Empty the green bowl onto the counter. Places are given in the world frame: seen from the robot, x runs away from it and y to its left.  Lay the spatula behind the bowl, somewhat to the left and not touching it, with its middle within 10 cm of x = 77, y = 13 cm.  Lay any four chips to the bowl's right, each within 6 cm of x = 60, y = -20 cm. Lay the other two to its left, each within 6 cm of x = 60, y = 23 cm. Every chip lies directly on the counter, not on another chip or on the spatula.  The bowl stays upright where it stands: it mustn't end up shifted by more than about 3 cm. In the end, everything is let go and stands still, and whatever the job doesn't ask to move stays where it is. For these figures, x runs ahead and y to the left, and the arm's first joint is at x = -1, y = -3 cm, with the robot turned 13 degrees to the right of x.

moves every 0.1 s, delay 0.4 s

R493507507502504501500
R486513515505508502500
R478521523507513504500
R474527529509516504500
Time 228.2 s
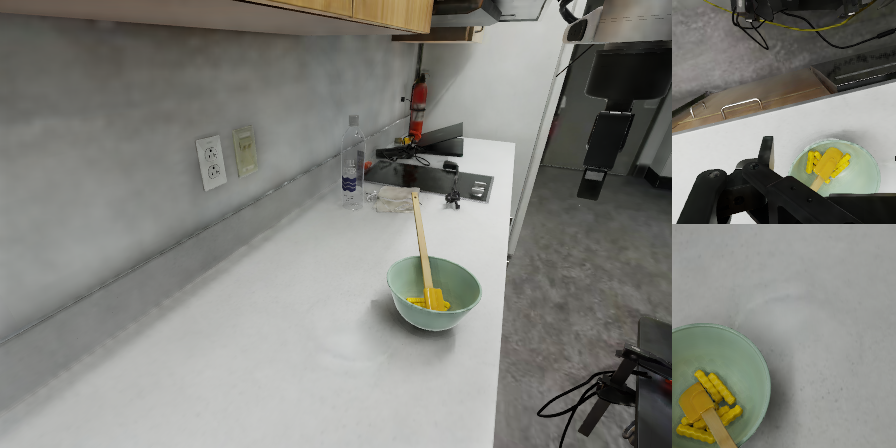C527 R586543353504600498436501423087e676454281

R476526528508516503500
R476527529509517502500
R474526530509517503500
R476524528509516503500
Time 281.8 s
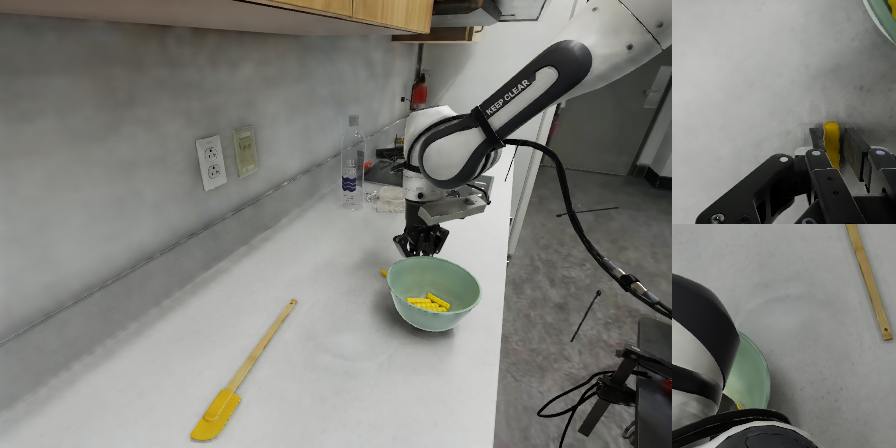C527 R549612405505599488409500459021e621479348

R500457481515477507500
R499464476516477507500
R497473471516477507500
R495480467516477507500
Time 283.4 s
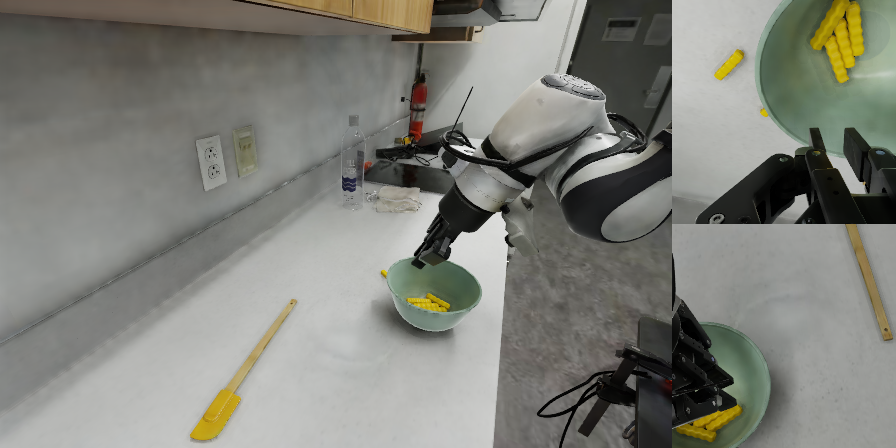C527 R539588379464589529466516407021e632458320

R484529500509489504500e420536459
R484530502511487504500e420541459
R487530504513487502500
R491527505512488500500
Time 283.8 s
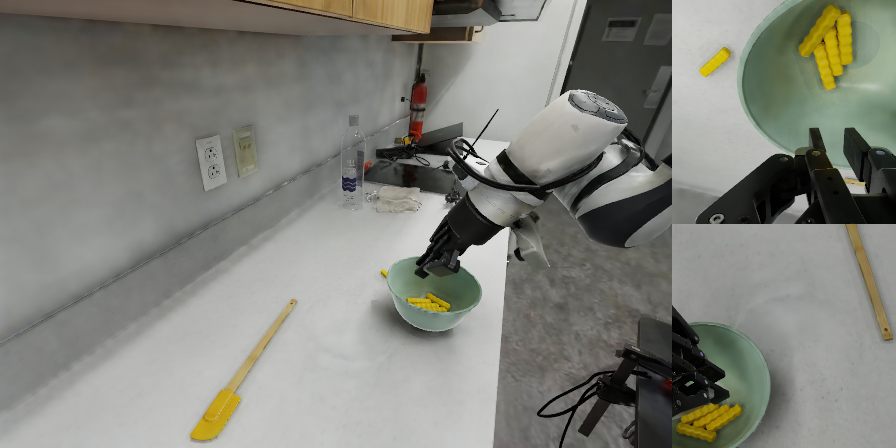C527 R540591375458586528472517405021e625460318

R493523508509491499500
R494518508506494499500
R494515507504496499500
R494514505503496499500
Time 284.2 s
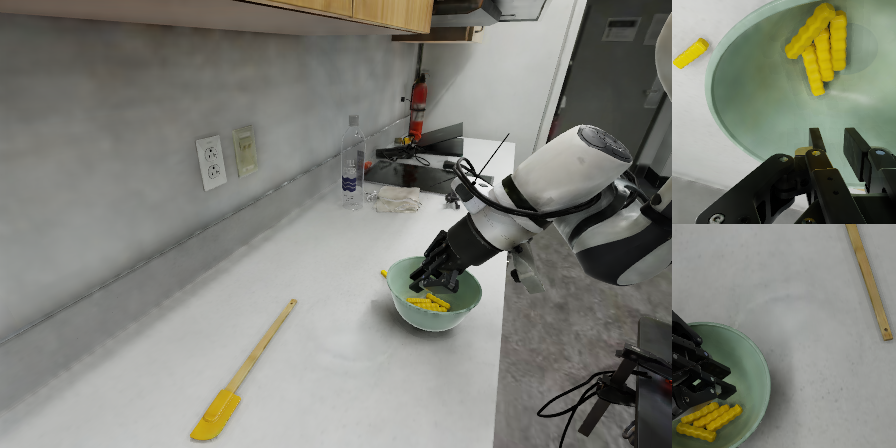C527 R537598373451582529479521404021e609467310

R495514504502497499500
R495514502501497499500
R495512501501497499500
R494509500501497499500
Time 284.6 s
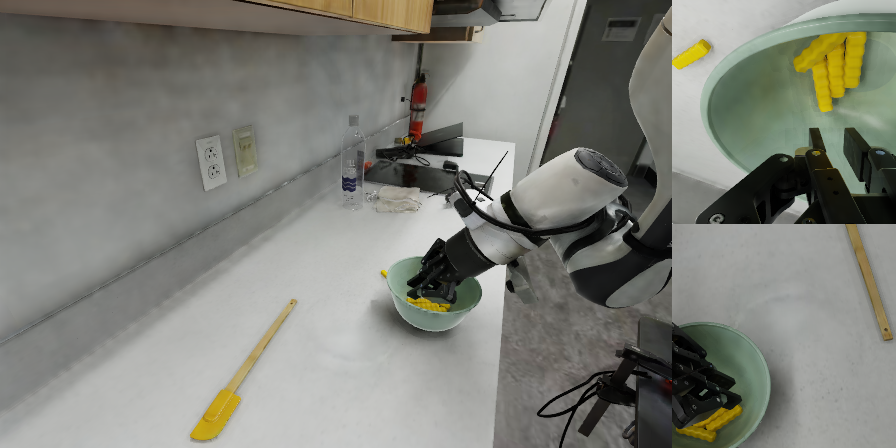C527 R537602375449580531483526405021e602472309

R494507500501497499500
R493506499501497499500
R493505499
R493505499
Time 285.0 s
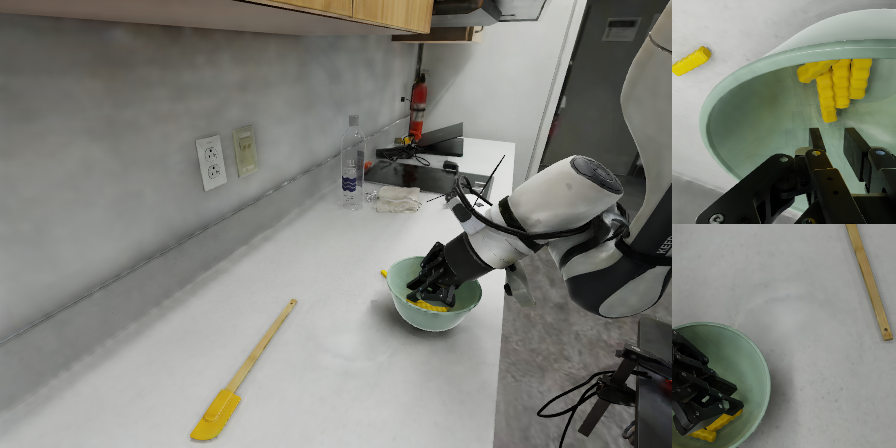C527 R537605376449580531484527405021e602473312

R494504500
R495504502
R496503503
R497503503
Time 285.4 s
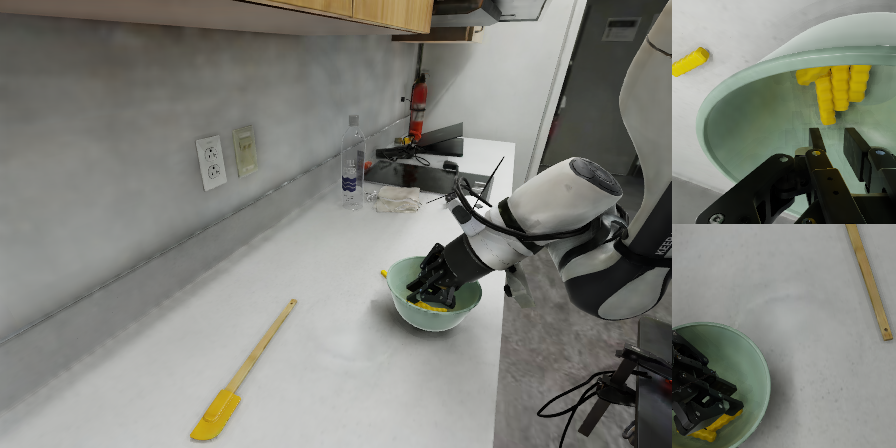C527 R537605376449580531485527405021e602473313

R499502502
hold
hold
hold
